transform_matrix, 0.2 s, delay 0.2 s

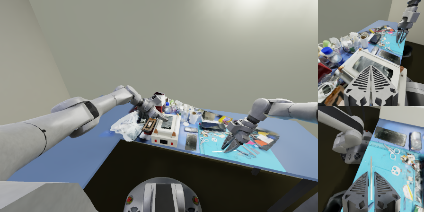R 264 -390 17, -3 34 -94, 100 8 0, 21. L 436 -24 121, 21 -68 -70, -96 -29 -1, 0. Base. Camera -238 25 630, 86 1 -51, 1 -100 0
right matrix: -0.072 0.997 -0.026 0.264 0.936 0.077 0.342 -0.390 0.343 0.000 -0.939 0.017; gripper: 0.021
left matrix: 0.196 -0.958 0.209 0.436 -0.674 -0.286 -0.681 -0.024 0.713 -0.007 -0.702 0.121; gripper: 0.000
base: 0.000 0.000 0.000

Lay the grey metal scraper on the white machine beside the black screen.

right matrix: -0.073 0.997 -0.023 0.264 0.935 0.077 0.345 -0.389 0.346 0.003 -0.938 0.017; gripper: 0.000
left matrix: 0.202 -0.957 0.206 0.435 -0.677 -0.289 -0.677 -0.023 0.707 -0.003 -0.707 0.117
